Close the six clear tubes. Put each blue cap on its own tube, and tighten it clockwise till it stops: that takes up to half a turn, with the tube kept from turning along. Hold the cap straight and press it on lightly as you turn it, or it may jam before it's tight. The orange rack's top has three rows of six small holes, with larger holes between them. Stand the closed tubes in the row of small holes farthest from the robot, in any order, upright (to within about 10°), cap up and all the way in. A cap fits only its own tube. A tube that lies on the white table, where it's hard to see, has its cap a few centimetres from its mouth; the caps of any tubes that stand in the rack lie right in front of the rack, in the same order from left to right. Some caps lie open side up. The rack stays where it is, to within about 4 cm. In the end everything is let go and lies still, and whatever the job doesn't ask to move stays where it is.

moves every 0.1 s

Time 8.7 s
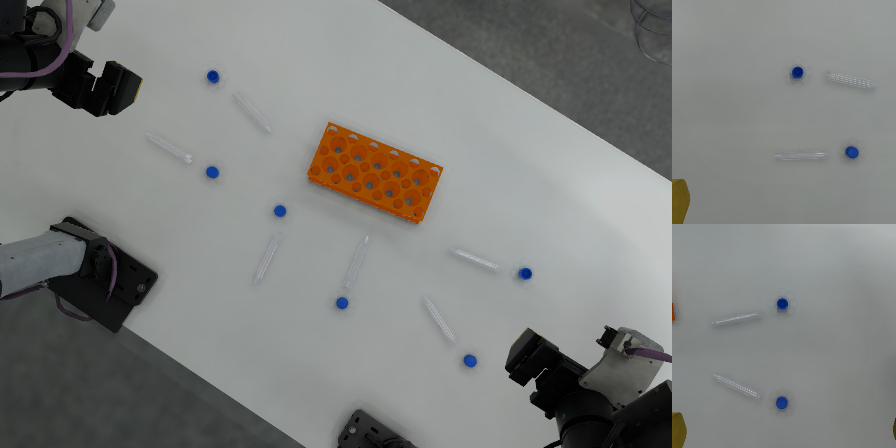C585 R573671221523589539586500449095 L425668318524589538584500446095

R495506513499499502492 L511508500496498499492
R489513525498499504492 L522516500493496498492
R486518536498499506484 L531524501489494497484
R491515528499501505484 L524520503491494497484
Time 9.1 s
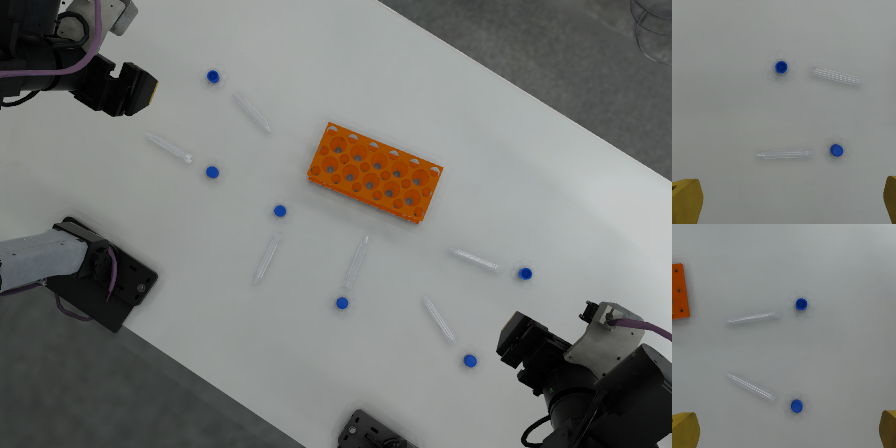C585 R569674229518591538588503453078 L431673317524592531585496447078

R491516527499503505484 L523519503492492497484
R487516527499503504484 L526518501493491497484
R480519534498501504484 L532522498491491497484
R486517526498502504490 L526519499492492498484
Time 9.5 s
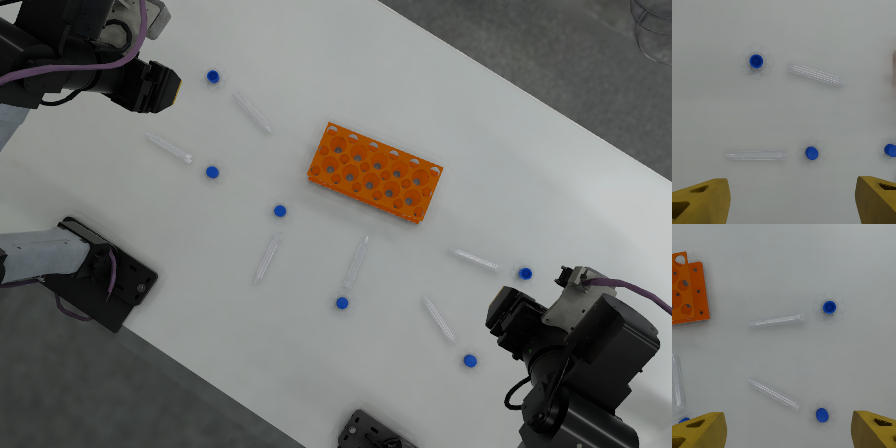C585 R563679238513592537589506454055 L440679316524594524587490452054

R486517525498503503500 L523521498492491499488
R483517524498503503500 L525521496493490499494
R477520529497502503500 L530524492492491499500
R481517523497502503500 L523520495493492500500
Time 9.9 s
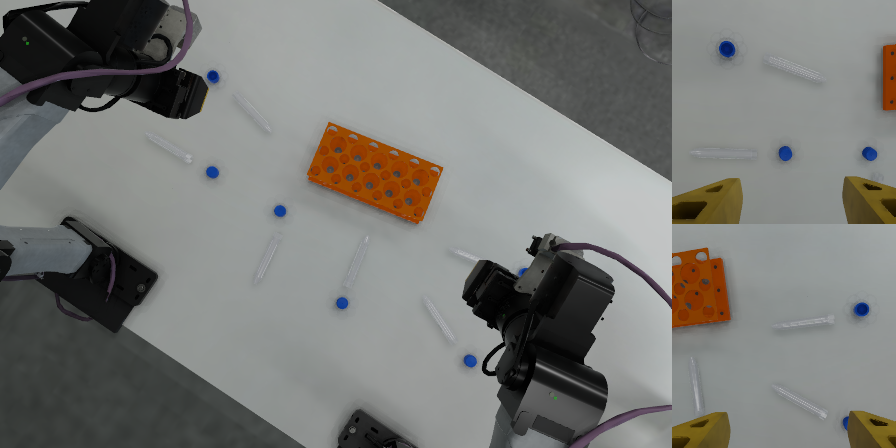C585 R556684246509594534589508455054 L448686313523596517590486458045

R482518521497503502500 L521521494493491500500
R479518520497503502500 L522522491493490501500
R472520523497502502500 L526526487492490502500
R478519518497502502500 L522521490494492502500
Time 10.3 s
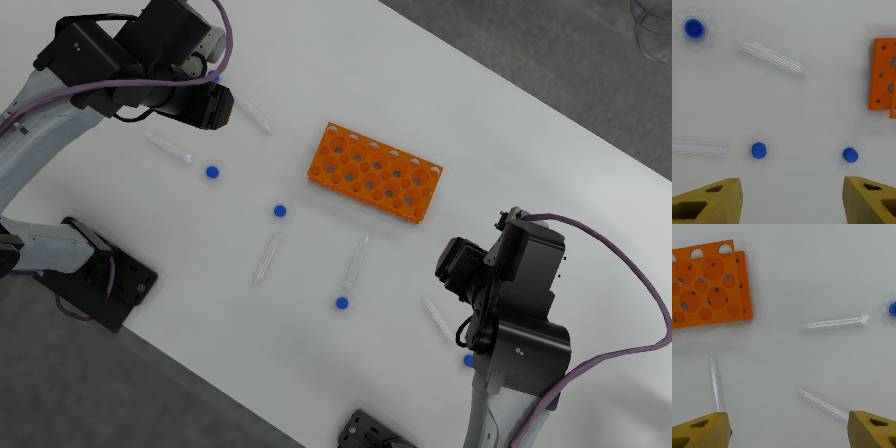C585 R548688252506595531589509456054 L455692310521597511592484464045

R478520516497503501500 L519522490494491502500
R476519516497504500500 L518522488495490503500
R469522518497503500500 L521527483494489504500
R476519515497502500500 L518523486495492504500
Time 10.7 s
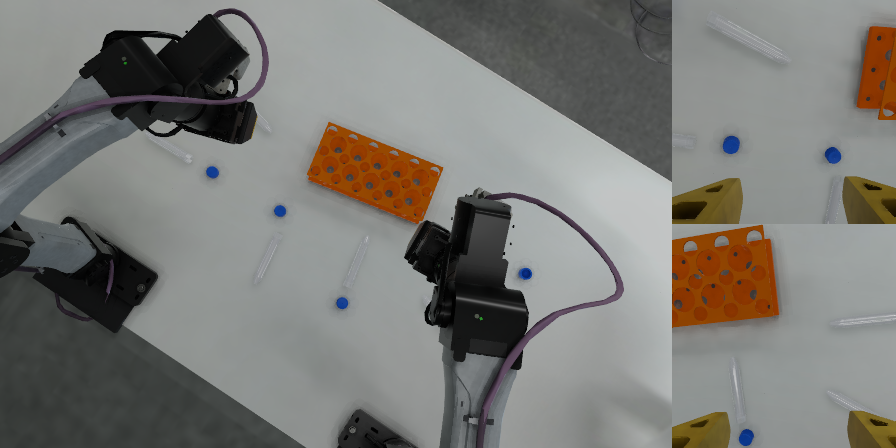C585 R538694257505596529590509456054 L462699305518598507594485471045

R477520512497503500500 L509515493497493503500
R475519511497503500500 L501506501499494501500
R468522512497503500500 L498503503500495501500
R474520510497502500500 L497503502500497501500
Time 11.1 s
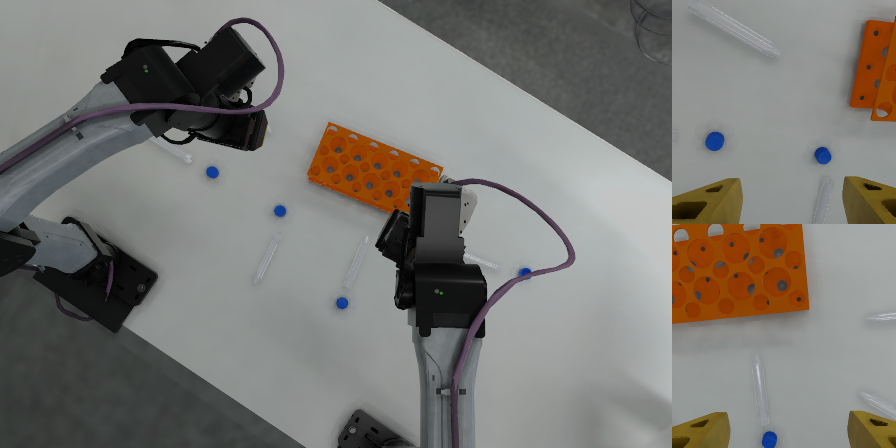C585 R529699261503596527590509457054 L465701303517598506595485474045

R475521508497503499500 L497503501
R473521506497503498500 L496503501
R467524506497502498500 L496503501
R473521504497502498500 L496503501
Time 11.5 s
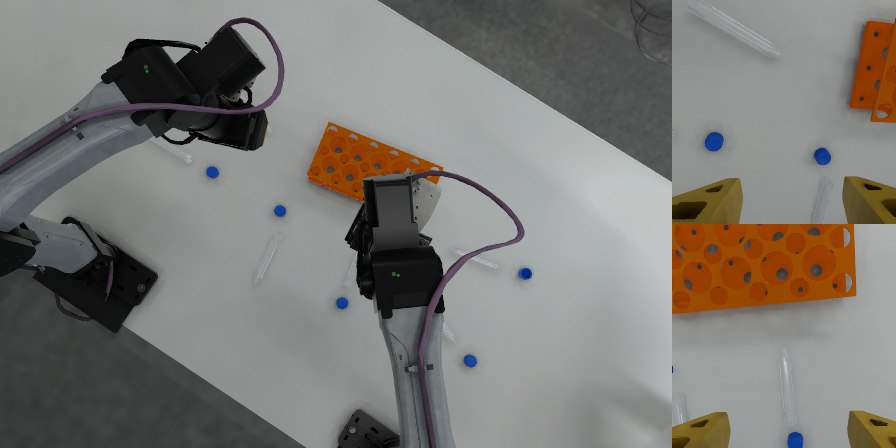C585 R518704263503597524590508458054 L465701303517598506595485474045

R475521503497503498500 L496503501
R474521502498503498500 L496502501
R468524501497503497500 L496502501
R473521500497502497500 L496502501
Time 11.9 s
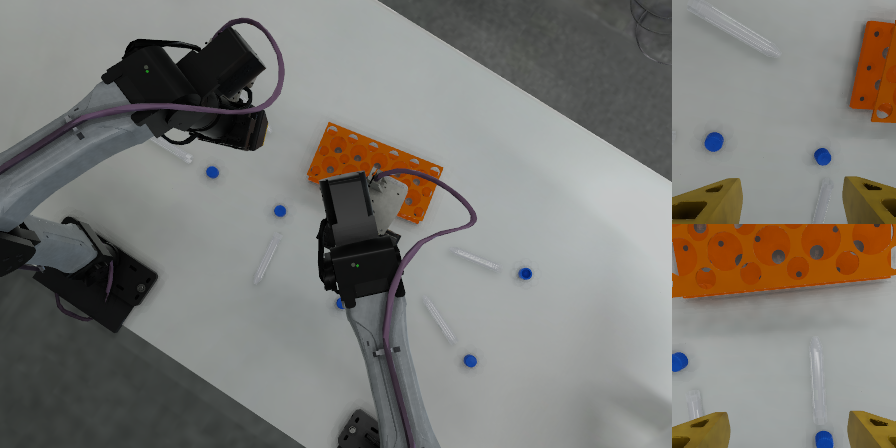C585 R508710264503597522591507458054 L465701303517598506595485474045

R474522499498503497500 L496502501
R474521498499503497500 L496502501
R469523496498503497500 L497501501
R474521496498502497500 L497501501
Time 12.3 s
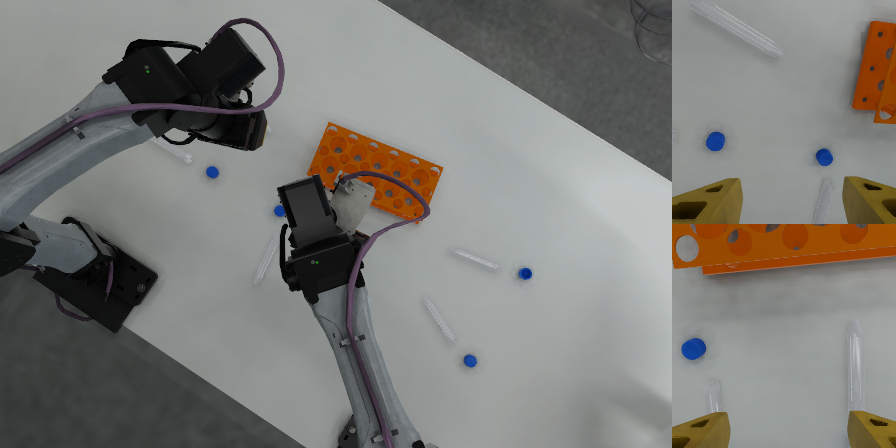C585 R497715263504598521591505459054 L464701303517598506596485475045

R475522494498502496500 L498500501
R475521493499503496500 L498500500
R470524491499502495500
R476522491498502496500
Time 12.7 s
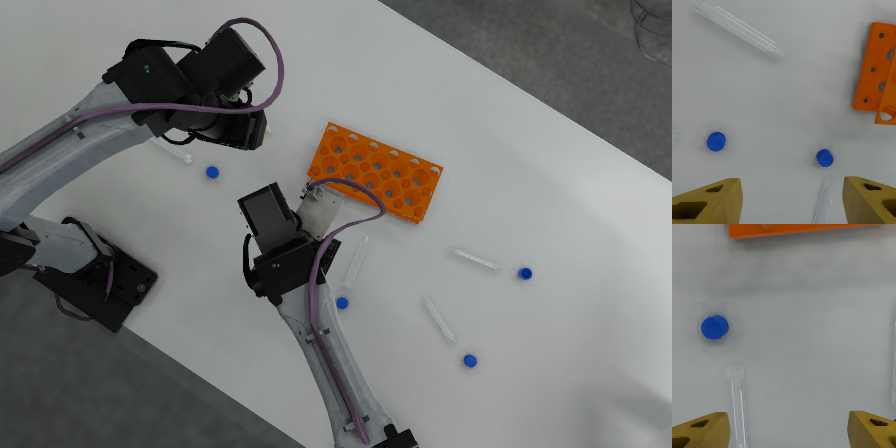C585 R488719261505598521591504460054 L464701304516598506596486475045

R477523489498502496500
R481522489499503495500
R481522489499503495500
R481522489499502495500
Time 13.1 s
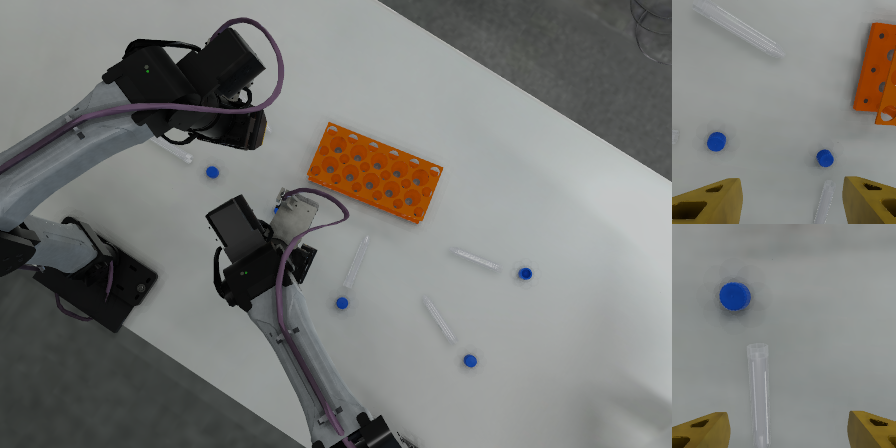C585 R478725258506598520592503460053 L464701304516598506596486476045

R490517492499502496500
R496516494500503496500
R499515494500502495500
R498516494499502495500
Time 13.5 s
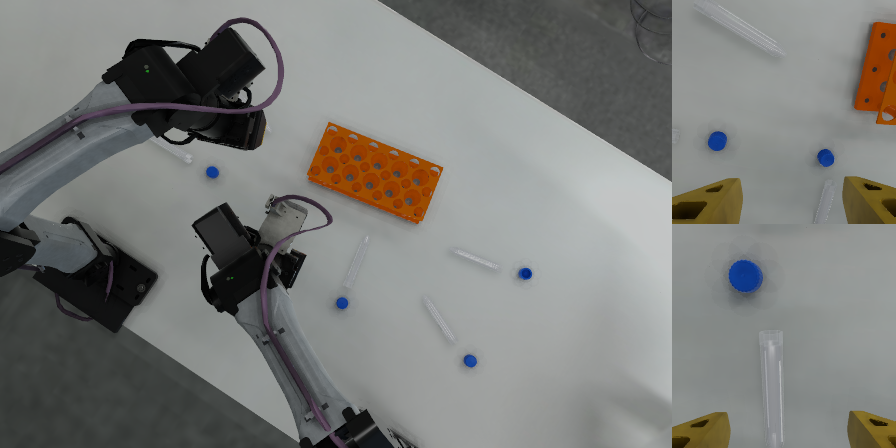C585 R475728256506598520592503460053 L464701304516599506596486476045

R497516493499501495500
R498515494499501496500
R500514494499501496500
R500513495499501495500
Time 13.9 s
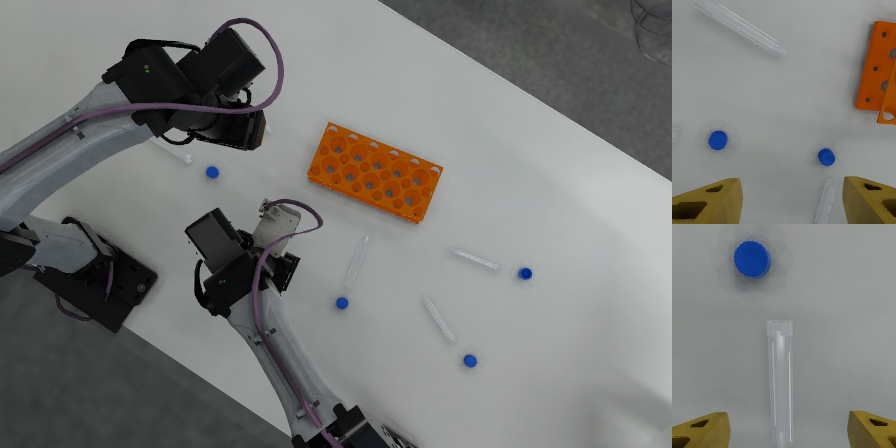C585 R472731255506598520592503460053 L464701304516599506596486476045

R500514495499501495500
R501513495499501495500
R503510496499501496500
R505508496499501496500
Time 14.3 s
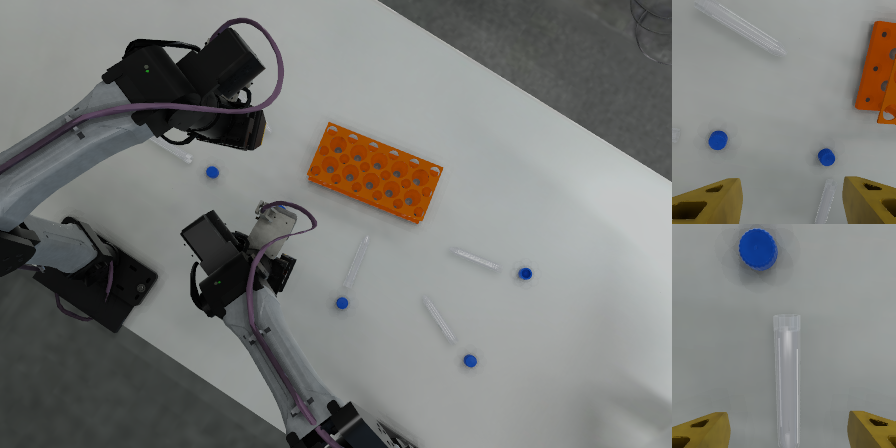C585 R471732255506598520592502460053 L464701304516599506596486476045

R506507496499501495500
R506507496499501495500
R506507496499501495500
R506507496499501495500
R506507496499501495500
R506507496499501496500
R506507496499501496500
R506507496499501496500
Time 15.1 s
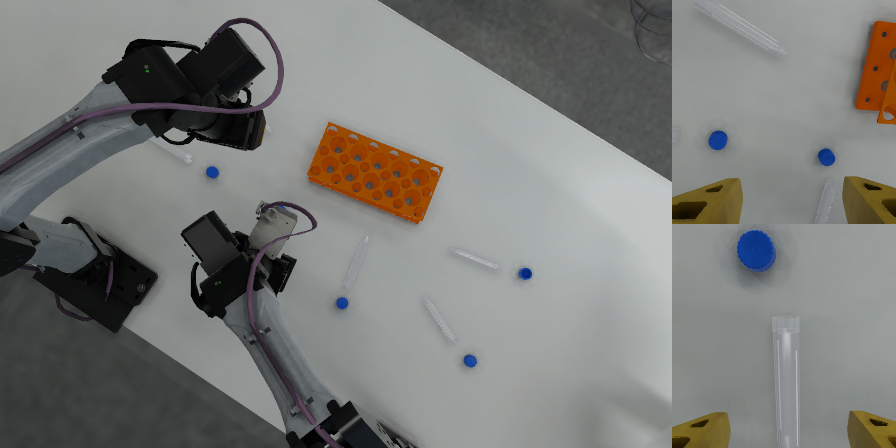C585 R471733255507598521591502460053 L464701304516599506596486476045

R505506496499501496500
R505506496499500496500
R505506496499500496500
R506506496498500496500
R506506496498500495500
R506505496498500495500
R506505496498501495500
R506505496498500496500
R505505496499500496500
R505505496499500496500
R502514495498500495500
R499521495498499495500
R498525495498498495500
R500526495499499496500
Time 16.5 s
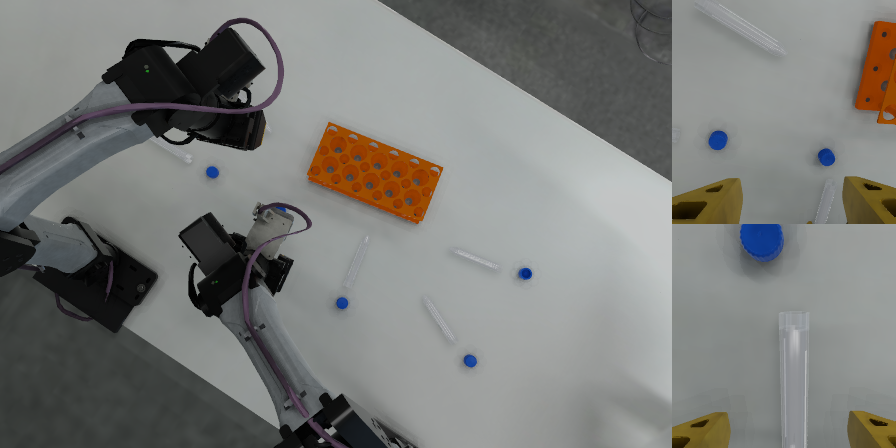C585 R470737254507598520592502461053 L464701304516599506596486476045

R502522496499499496500
R502518497500500496500
R501515498500500496500
R502516497499500496500
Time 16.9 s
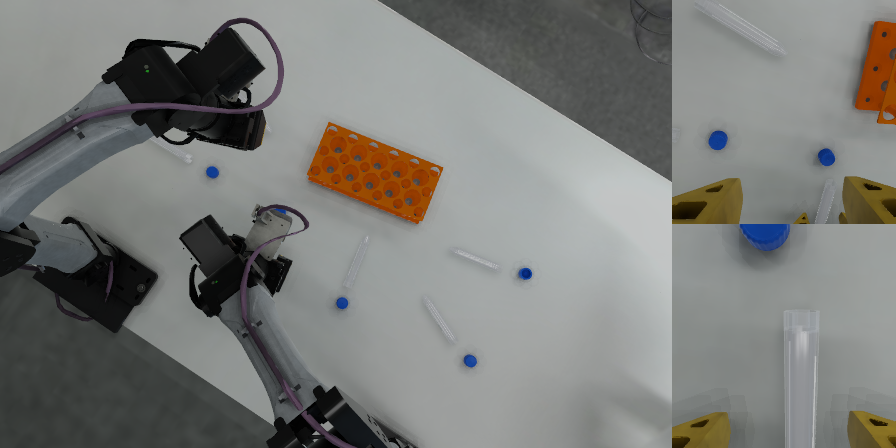C585 R469740254506598521592502461053 L464701304516599506596486476045

R504516496499500496500
R506517496499500496500
R506517495499500496500
R505513496499500496500
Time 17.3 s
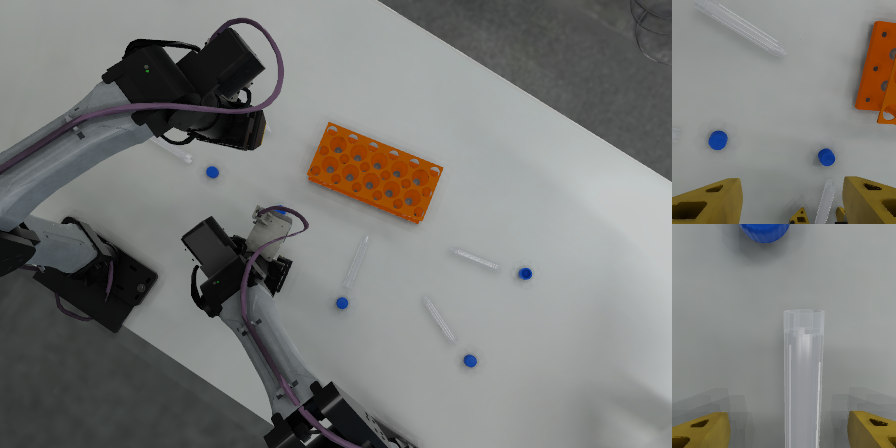C585 R469743254506598521592502462053 L464701304516599506596486476045

R505511497499500496500
R505508497499500496500
R505508496499500496500
R506508495498500495500
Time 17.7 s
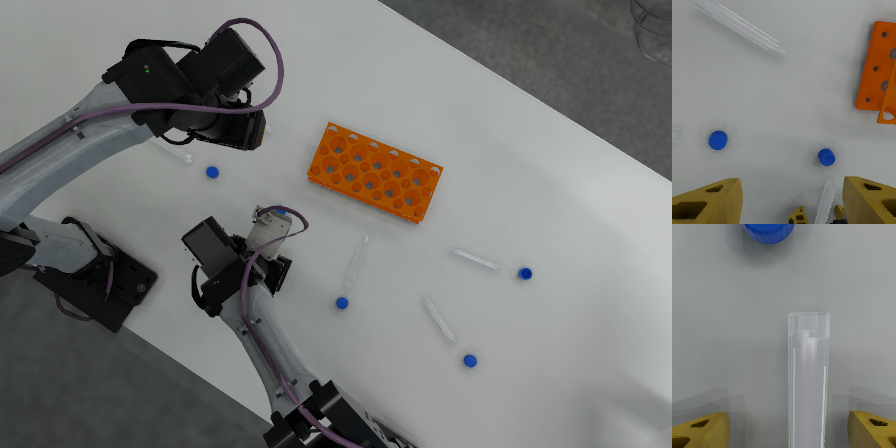C585 R468743254506598521592503462053 L464701304516599506596486476045

R506508495498500495500
R506508495498500495500
R506508495498500495500
R506508495498500495500
R506507495498500495500
R506506495499500496500
R505504497499500497500
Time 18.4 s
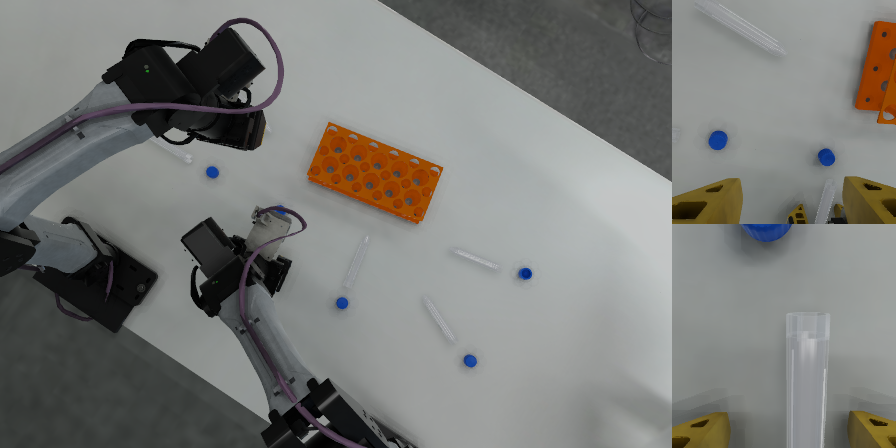C585 R468744254507597521592501462053 L464701304516599506596486476045

R504504497
R505504497498501497500
R505504497
R504504497
R504504497
R504504497
R504504497
R504504497
R504504497
R504504497
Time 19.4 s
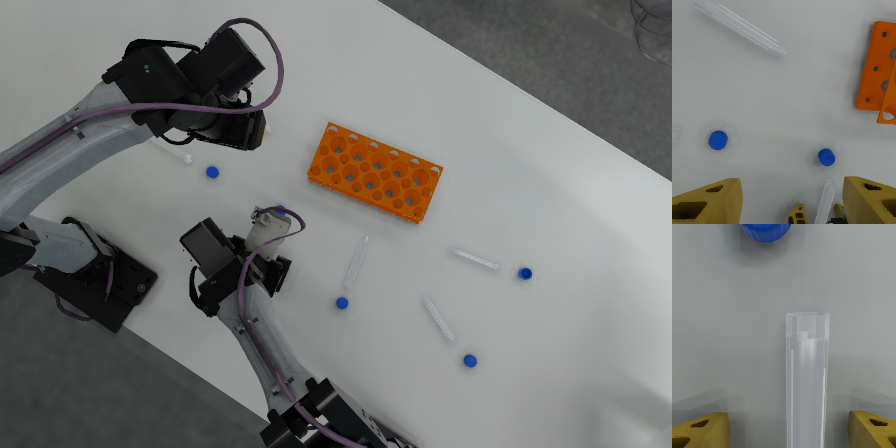C585 R468744254508597522592501461053 L464701304516599506596486476045

R504504497
R504504497
R504504497499500499492
R504504497499500499492
R502504497499500500484
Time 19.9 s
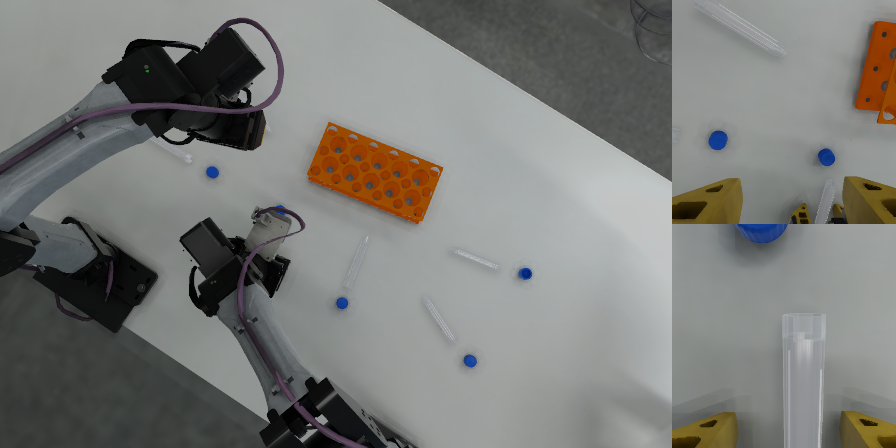C585 R469744254509597522592500461043 L464701304516599506596486476045

R502504497499499500484
R502504497499499500484
R502504497498499500484
R501504496498499500484
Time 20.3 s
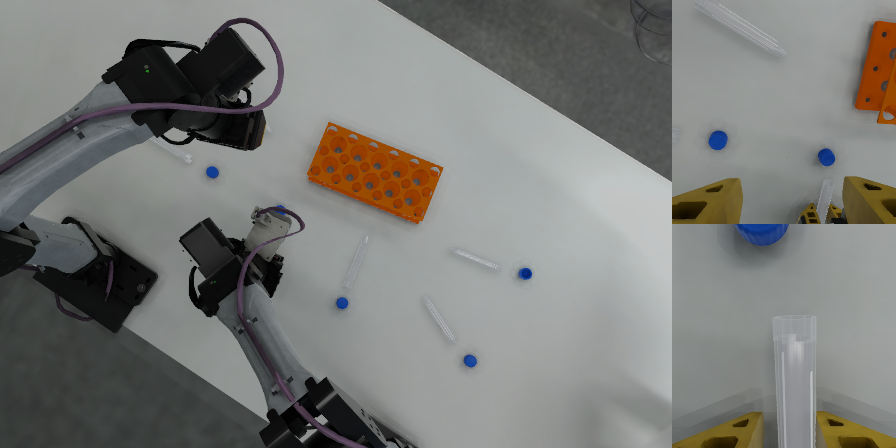C585 R469744254509597522592500461019 L464701304516599506596486476045

R501504496498499500486
R501504496498499500489
R501504496498499500491
R501504496498499500495
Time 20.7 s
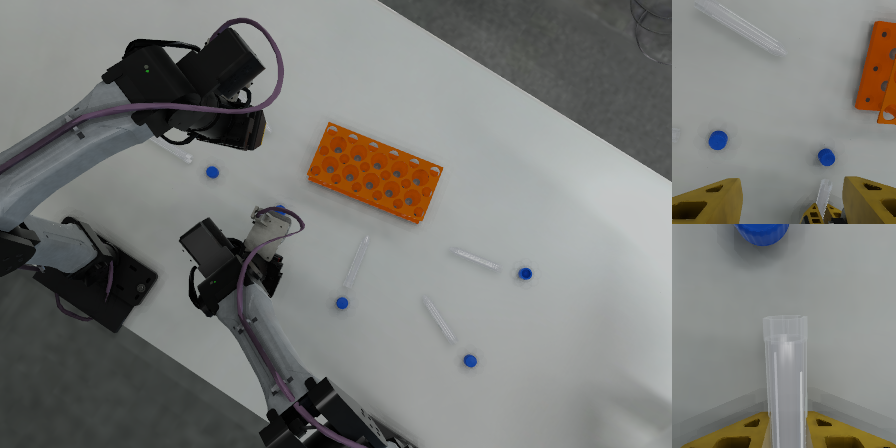C585 R469744254510597522592500461013 L464701304516599506596486476045

R501504496498499500495
R503490497498498501495
R504477497498497501490
R510467500499493504490
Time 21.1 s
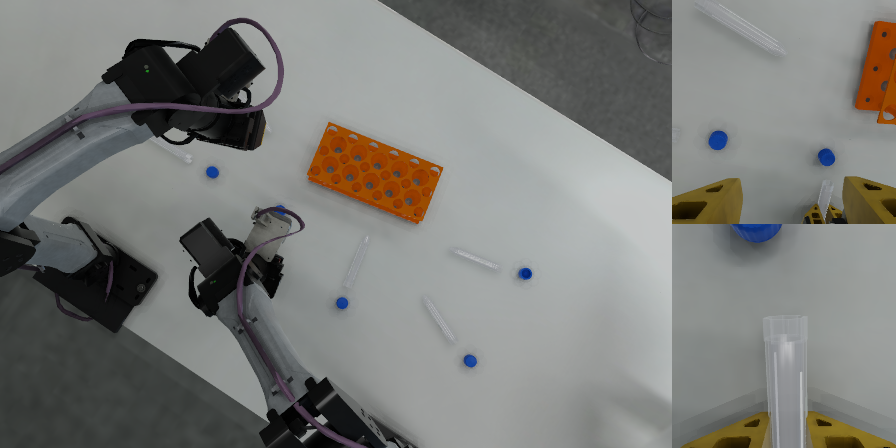C585 R470744253511597520593497462013 L464701304516599506596486476045

R515458505501490507490
R521451513505485512490
R522446517509480516490
R520447518513476517490
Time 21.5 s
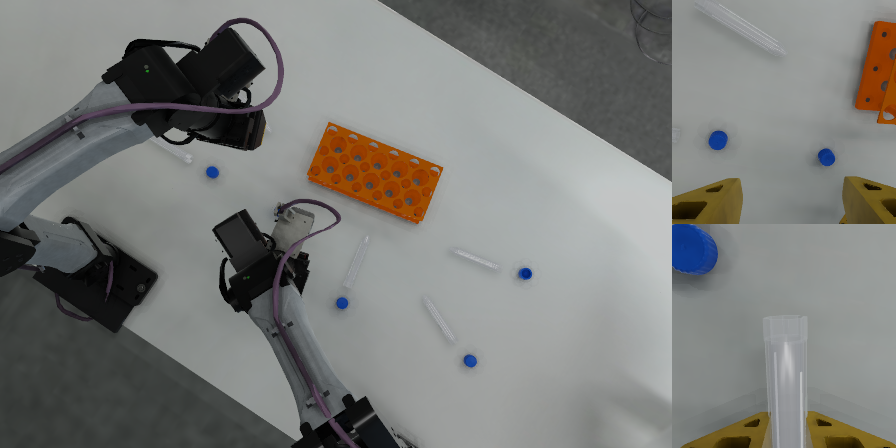C585 R482736253505598517596500471013 L464701304516599506596486476045

R516450519517473517490
R513453519520472515490
R512453519522471514490
R511451519525471512490
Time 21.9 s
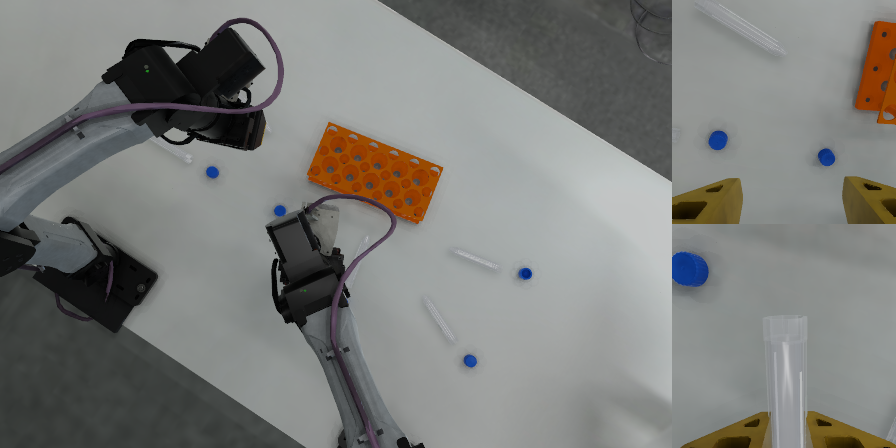C585 R492730255491597524599511492013 L464701304516599506596486476045

R511450518527472511490
R511450517529472509490
R511450516531473507490
R507453515530476506490 L507510492498496502507
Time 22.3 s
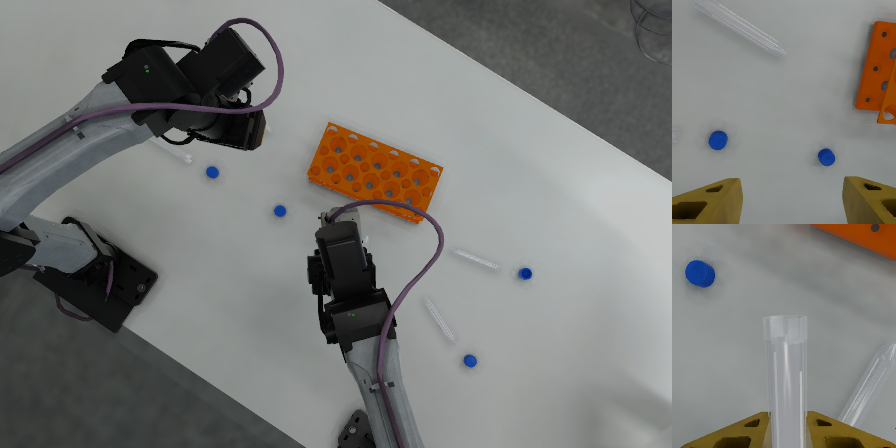C585 R501724255481592535598515514013 L464701304516599506596486476046

R504455514528478504490 L515521484496493503507
R501456515527480504490 L520531478494489505505
R498460515524484504490 L518533479493491505500
R499460512524485503490 L515538478493489507500
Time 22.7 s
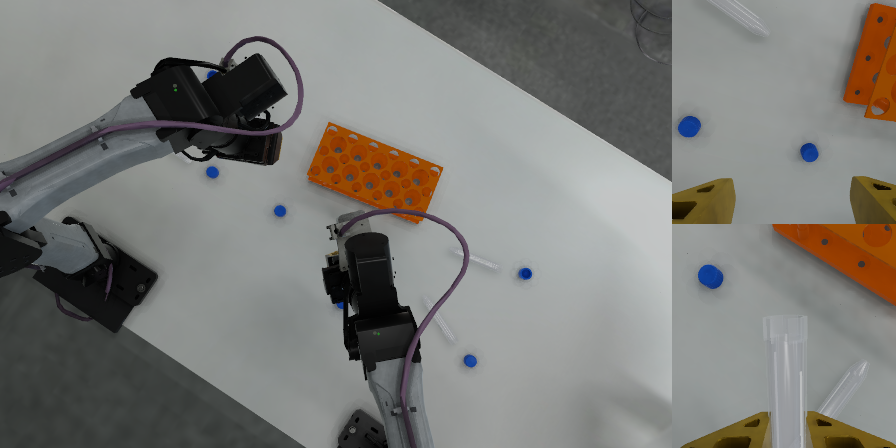C585 R506721256475587543595513529013 L469706298514599503598487483052

R500460511525486502490 L514539476494487507500
R504458510526486501490 L516541472494486508500
R502459511524488502490 L513536476495488507500
R502458511525487501490 L510537476496487508500
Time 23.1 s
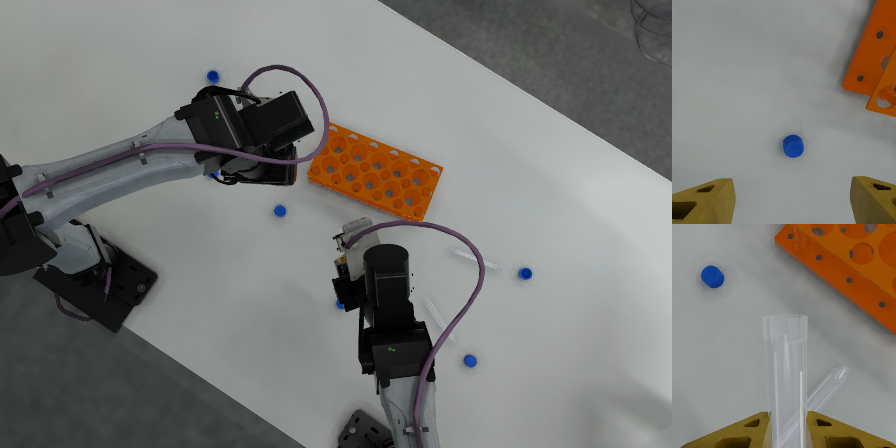C585 R509718255473583549592508538013 L474715290509600500599491494052

R501460510525487500490 L506536477497487508500
R501461508525487500490 L505537477497488508500
R500460509524488500490 L504535477497490508500
R497462511522490501490 L501527485498492507500
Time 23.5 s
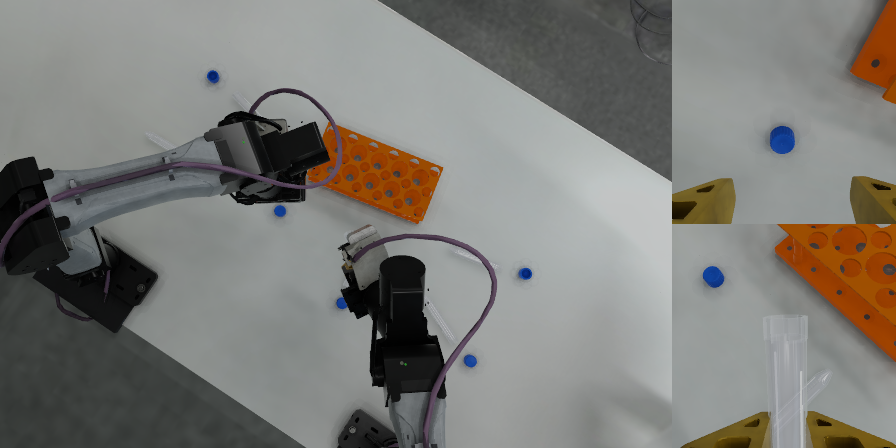C585 R512717254471579554589502545013 L477722283505600498600495504052

R497462511522490500490 L499525489499493506500
R498463509521490500490 L497525491499495506500
R499463508521491500490 L495526490499496507500
R498463508521492500490 L495525490499497507500
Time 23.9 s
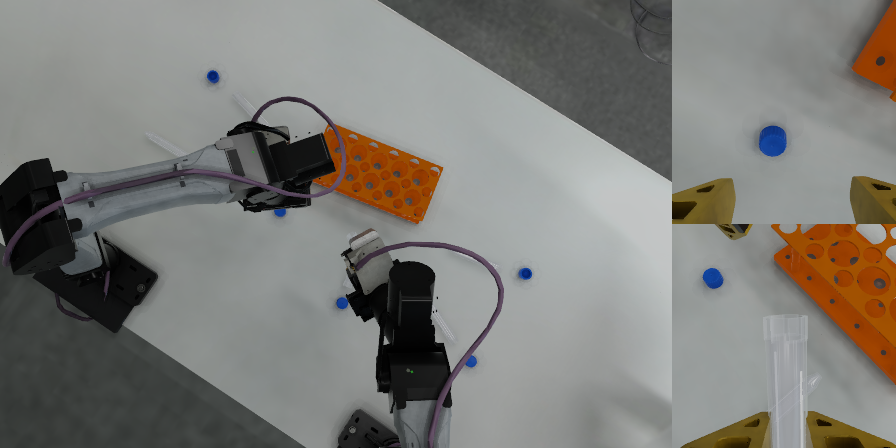C585 R514715254470576557587497549013 L478725282504600499600496509052

R497464508521492501490 L495523491499497507500
R497464509520492501490 L495522492499498506500
R498464509520492501490 L494523492499498506500
R497463509520492500490 L493523491499498507500
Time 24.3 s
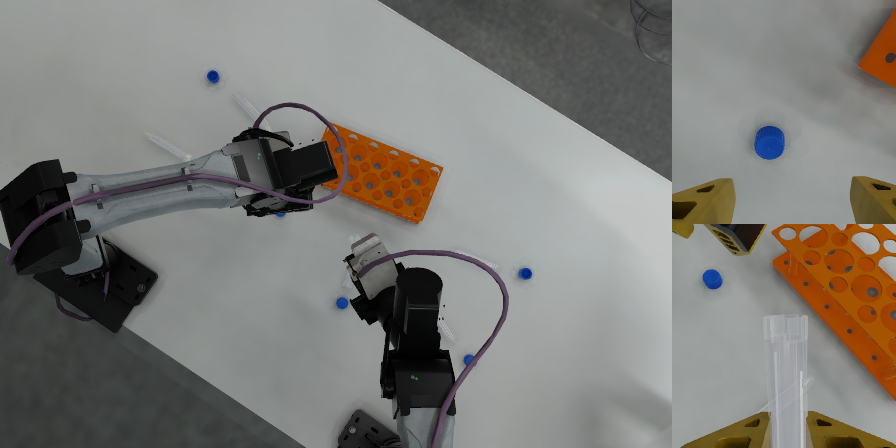C585 R515714254469574560585493552013 L479728280504600499599496511052

R496465508518493501490 L493521492499499507500
R495466509517494501490 L493517494499500506500
R494467509516495502490 L492515495499500506500
R494468509516495502490 L492514496499500506500
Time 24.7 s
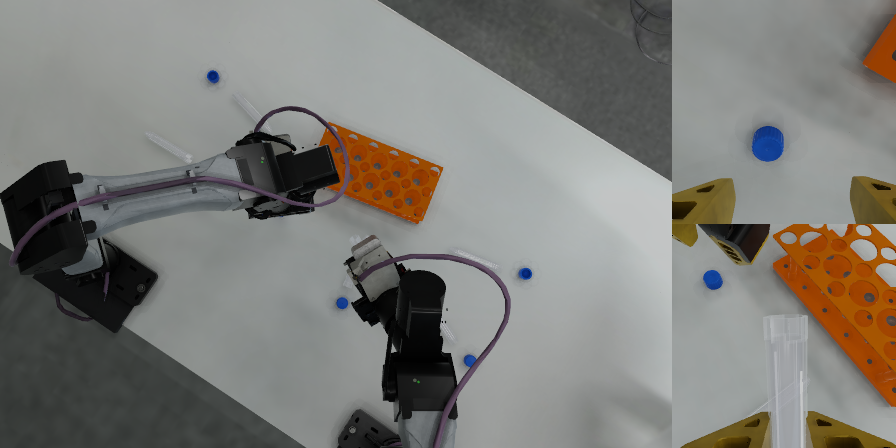C585 R516714254469573561584491554013 L479729280504600499599497512052

R494468509515496502490 L492514496499500506500
R494468509515496502490 L492514496499500506500
R494467509515496502490 L492514496499500506500
R494467509515496503490 L491514495499500506500
R494467509515496503490 L491514495499500506500
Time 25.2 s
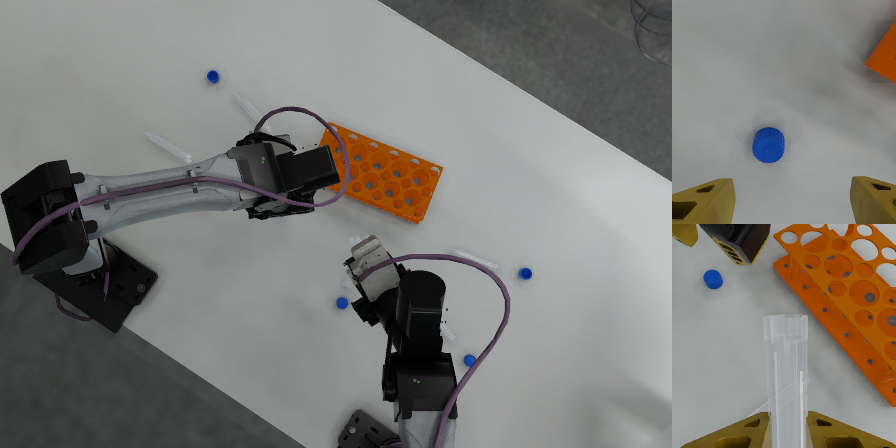C585 R515714254469573561584491554013 L479730280503600499599497512052

R494467509515496502490 L492512496499500506500
R494467509515496502490 L494510496499501505500
R495467509515496502490 L495509497499501504500
R495467509515496502490 L495508497499501504500
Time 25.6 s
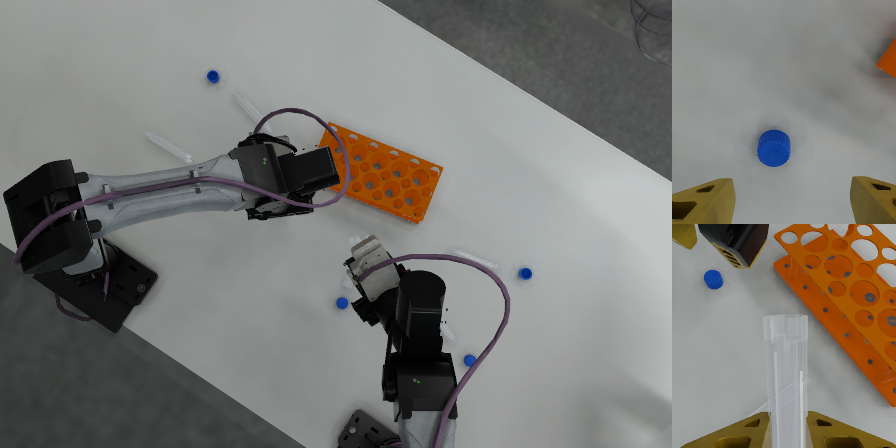C585 R515714254469573561584491554013 L478731279502600498599499513052

R494467509515496502490 L495508497499501504500
R495467509515496503490 L495508496499501504500
R495467509515496503490 L495507497499501504500
R494467509515496502490 L495507497499501504500
R494467509515496502490 L495507496499501504500
R494467509515496502490 L495508497499501504500
R494467509515496502490 L495508497499501504500
R494467509515496502490 L495507497499501504500
R494467509515496502490 L495508497499501504500
R495471509514496502490 L495507497499501504500
R496479508510497502490 L495507497499501504500
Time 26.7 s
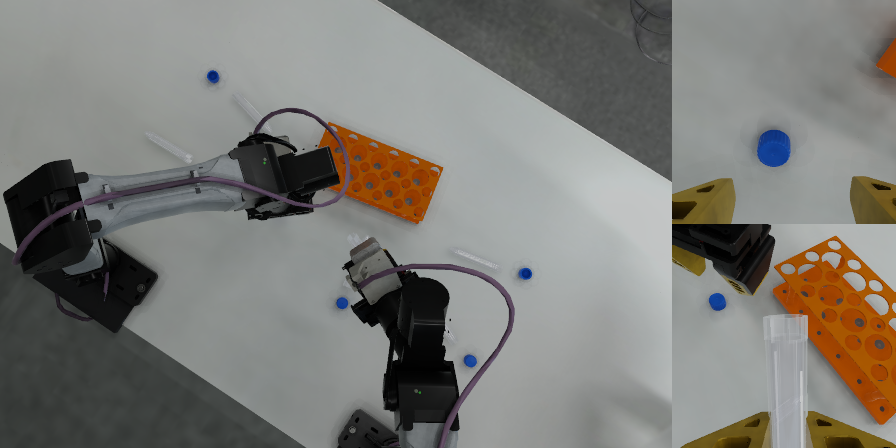C585 R514708255466566567583487555013 L478731279502600498599499513052

R498489506506498501490 L495507497499501504500
R499494504503500501490 L495508497499501504500
R500495503 L495508497499501504500
R500496503 L495506497499501503500
